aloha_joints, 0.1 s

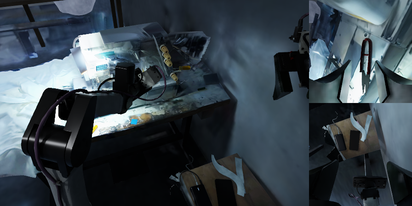R joints 15 87 112 -86 7 11, 284 -252 306, 49 0 -87, 2 -100 2, 87. L joints -14 105 64 18 0 49, 518 208 138, 89 -23 -39, -45 -57 -69, 41. Camera -105 122 664, 70 0 -71, 0 -100 0
[-0.244, 1.829, 1.118, 0.307, 0.006, 0.851, 0.47, 0.256, 1.516, 1.950, -1.505, 0.129, 0.196, 1.00]

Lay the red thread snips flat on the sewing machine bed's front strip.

[-0.250, 1.816, 1.120, 0.285, -0.003, 0.847, 0.48, 0.256, 1.516, 1.950, -1.505, 0.129, 0.196, 1.00]
